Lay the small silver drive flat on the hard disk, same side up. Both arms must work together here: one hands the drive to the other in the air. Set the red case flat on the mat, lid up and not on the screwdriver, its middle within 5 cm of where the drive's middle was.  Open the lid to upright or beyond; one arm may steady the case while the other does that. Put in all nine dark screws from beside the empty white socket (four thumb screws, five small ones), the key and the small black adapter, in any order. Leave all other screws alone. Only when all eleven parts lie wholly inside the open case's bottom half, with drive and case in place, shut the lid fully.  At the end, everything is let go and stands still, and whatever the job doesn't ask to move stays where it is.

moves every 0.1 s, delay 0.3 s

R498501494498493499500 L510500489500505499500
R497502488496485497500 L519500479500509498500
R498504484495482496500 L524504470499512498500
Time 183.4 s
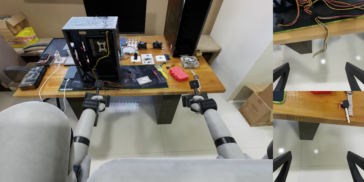C546 R580657382512564576598479503089e572606264 L440657382488565575598520498089e451606263

R499507482494482496500 L524508468498512498500
R496505482494482496500 L523507468499512498500
R497503484495481496500 L524504470499513497500
R497503485495481496500 L525504470499513498500
R498503484495482496500 L525503471500513498500
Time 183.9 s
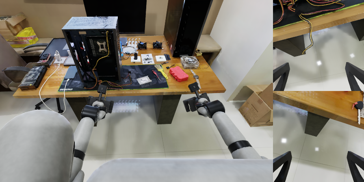C546 R578659375494571571592475532089e583602259 L450657371502564576597517482089e446608251

R496501485495481495500 L526503471500513497500
R496500487496481495500 L525504470499512497500
R497500487496481496500 L526503470499512498500
R497500486496481496500 L527502470499513498500
R497501486495481496500 L526503469499513497500
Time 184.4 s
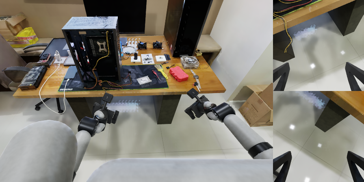C546 R576661367479577560577475558089e594595257 L461658359519564574593513465089e441607240

R497501486495481496500 L525503470500513497500
R498501486496481496500 L526503469500513497500
R499502485496482496500 L527503469499513498500
R498503484495482496500 L526502469499513498500
R497503485495481496500 L526502470500513498500
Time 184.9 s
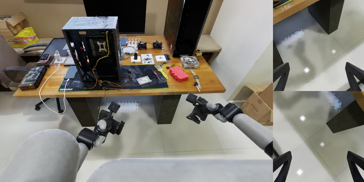C546 R574662360467583544553478582089e602587257 L473658345536563569584509447089e436604231

R498502486495481496500 L525503470500513498500
R498502486495482496500 L526503469499513498500
R498501485495482496500 L525501469499513498500
R497502485495481496500 L526501469500513498500e486488498
R498502485495481496500 L526502469500513498500e486488500
